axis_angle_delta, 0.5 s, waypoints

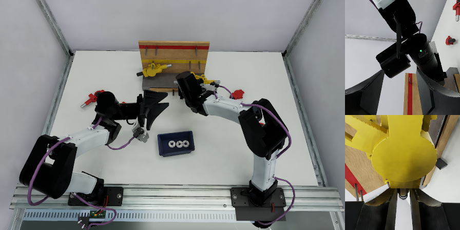R 455 -18 126, 85 1 -52, -52 -1 -85, 17. L 271 45 255, 2 -100 6, -6 -6 -100, 54. Camera -174 16 938, 50 0 -87, 1 -100 0

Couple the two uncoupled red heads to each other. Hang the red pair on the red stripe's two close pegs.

right position: 0.7 -1.2 -0.8; rotation: -0.41 0.26 -0.87 3.6; gripper: 0.0
left position: 0.0 0.0 0.0; rotation: 0.02 -0.07 1.00 0.1
